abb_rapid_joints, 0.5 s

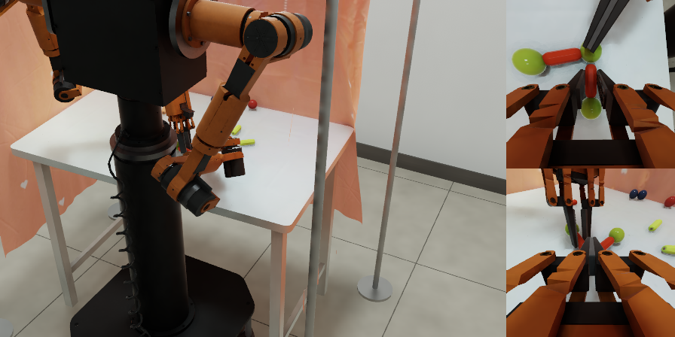R joints 76 -114 -85 -82 45 48 -94, 322 59 50, 53 68 -51, 79 -61 0, 0. L joints -107 -84 144 -96 -39 93 38, 330 105 29, -25 -32 -92, -97 15 21, 17. Camera -1054 -867 1056, 74 39 -55, 47 -88 0
T_ROB_R: MoveAbsJ [75.7,-113.7,-85.4,-82.5,44.9,47.8,-94.2], vmax, fine, tool0;
T_ROB_R: g_MoveTo 0.0;
T_ROB_L: MoveAbsJ [-106.6,-84.4,143.8,-96.2,-39.3,93.5,38.1], vmax, fine, tool0;
T_ROB_L: g_MoveTo 17.4;

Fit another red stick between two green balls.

T_ROB_L: MoveAbsJ [-106.4,-84.8,143.5,-96.0,-39.5,93.3,38.2], vmax, fine, tool0;
T_ROB_L: g_MoveTo 12.2;
